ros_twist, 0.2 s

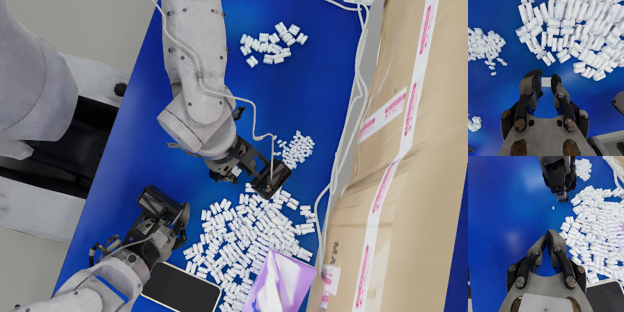R 339 -106 46, 27 77 -58, 94 -34 0, 0. L 420 -7 21, 31 -14 -94, -42 -91 0, 17. Camera 446 -127 790, -5 19 -98, 96 27 0

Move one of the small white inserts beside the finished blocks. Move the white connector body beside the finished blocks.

right_twist: {linear: {x: 0.000, y: 0.000, z: 0.000}, angular: {x: 0.00, y: 0.00, z: 0.00}}
right_gripper: {position: 0.000}
left_twist: {linear: {x: 0.004, y: -0.013, z: -0.030}, angular: {x: 0.01, y: -0.02, z: 0.14}}
left_gripper: {position: 0.000}
